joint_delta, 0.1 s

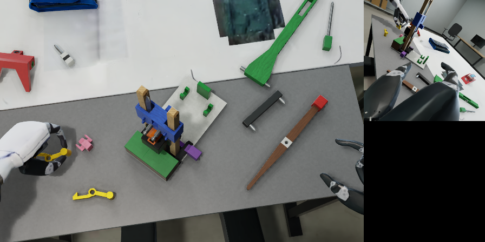R joints 7 -62 32 -25 5 -19 -44, 320 -249 177, 52 84 -16, 77 -38 51, 56, tips 21 83 175, 23 157 190, 2 93 123, -16 98 125, -34 101 121. L joints -32 63 -46 -7 -2 7 -13, 417 231 60, -7 -59 -80, 94 -32 15, 12, tips 10 95 168, 13 130 178, 20 94 118, 37 92 111, 53 94 119. Camera 182 26 1018, 27 -3 -96, -11 -99 0

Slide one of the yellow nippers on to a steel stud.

R500500500500500500500502t500500500i500499500r500500500 L523464513483498494553488t500500500
